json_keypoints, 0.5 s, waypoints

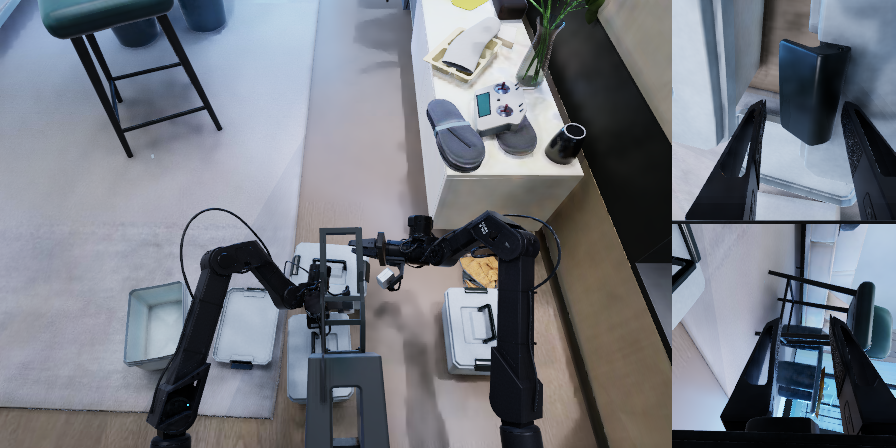R 399 -45 334, 21 96 -17, 4 16 99, 31. L 292 68 157, 22 2 -98, -98 -2 -22, 42. Camera -119 7 1291, 53 0 -85, -3 -100 -2
{"right": {"points": [373.8, -160.8, 354.1, 397.7, -49.1, 309.2, 399.6, -41.0, 359.1]}, "left": {"points": [265.9, 65.5, 273.7, 261.8, 67.1, 149.8, 322.6, 68.5, 163.5]}}

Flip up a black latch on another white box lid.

{"right": {"points": [373.8, -160.7, 354.2, 397.7, -49.2, 308.9, 399.6, -40.8, 359.5]}, "left": {"points": [269.0, 65.3, 268.7, 265.0, 66.8, 144.6, 326.6, 68.7, 158.8]}}
